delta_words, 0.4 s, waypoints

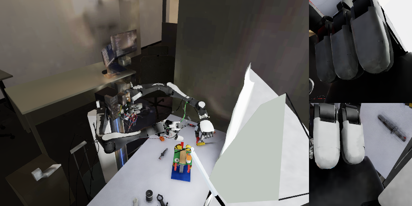R 169 819 922, 67 73 -16, 10 -30 -95, 88, tips 28 131 77, 32 16 84, 22 77 10, 38 76 -3, 52 74 -17. L 320 913 979, -64 74 -20, 31 2 -95, 20, tips 33 -91 73, 34 -44 75, 21 -71 12, 35 -70 -1, 51 -70 -13. Camera 1092, 0 53 85, 100 0 0

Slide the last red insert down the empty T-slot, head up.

R up 18 away 15 tipnear 13 ccw 14 tipright 17 open 6t500499500i500500500m500500500 L left 82 up 86 near 77 tipnear 1 cw 21 tipleft 2 close 20r500500500
